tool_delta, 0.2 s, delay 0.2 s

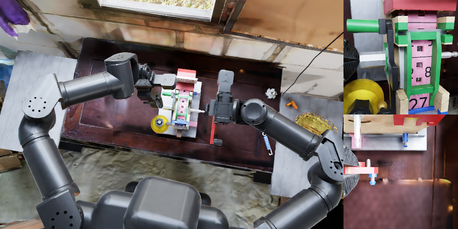R 171 1182 248, 2 99 17, 99 0 -12, 10. L -51 1229 279, 30 91 -30, -20 -24 -95, 0. Camera 1376, 0 98 19, 100 0 0

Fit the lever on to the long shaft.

R500480501500500500490 L500500500
